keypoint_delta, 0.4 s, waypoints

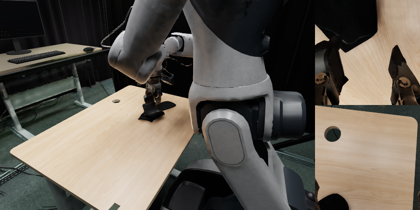R -96 316 1045, -74 60 30, 36 -2 93, 121. L -12 413 782, 3 100 2, 63 0 -78, 50. Camera 503, 0 47 88, 100 -1 0

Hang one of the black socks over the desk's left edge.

L525532518495499488494500499
